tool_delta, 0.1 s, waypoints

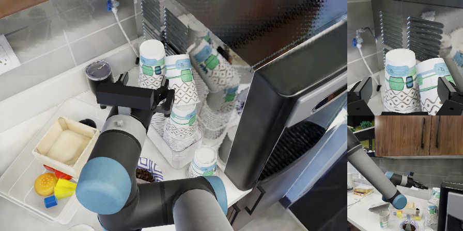R -60 530 449, 15 26 95, 99 0 -16, 74. Camera 895, 0 83 56, 100 0 0

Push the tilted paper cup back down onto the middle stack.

R486494485484500504500
